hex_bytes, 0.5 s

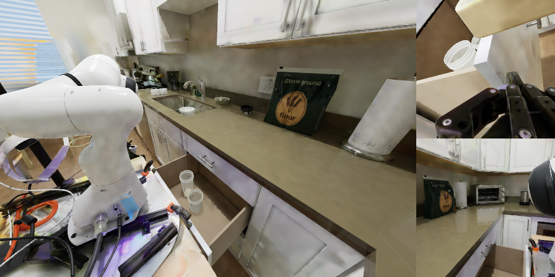R -395 596 623, 85 35 -40, -53 51 -68, 2. Camera 855, 0 51 86, 100 0 0

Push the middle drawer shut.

79E6D98B67F57F87EDFA4
